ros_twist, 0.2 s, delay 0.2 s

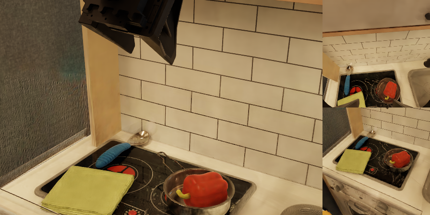R 354 -8 229, 78 -7 -62, -10 -99 -2, 59. Camera -75 -291 390, 77 48 -41, 53 -85 0

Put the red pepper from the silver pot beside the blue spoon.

twist: {linear: {x: 0.046, y: -0.055, z: -0.177}, angular: {x: -0.01, y: 0.01, z: -0.50}}
gripper: {position: 0.058}
